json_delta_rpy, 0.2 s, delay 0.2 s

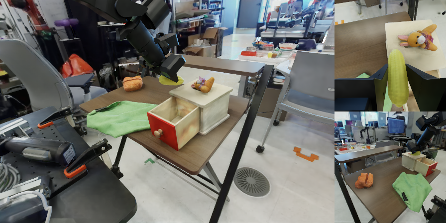R 563 -84 154, 54 -15 -83, -19 -98 5, 27. Camera 211 -459 341, 55 65 -52, 73 -68 -8

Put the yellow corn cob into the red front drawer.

{"arm": {"position": {"x": -25.3, "y": -19.6, "z": 2.7}, "rotation": {"roll": 1.9, "pitch": 5.6, "yaw": 0.0}, "grip": 0.21}}
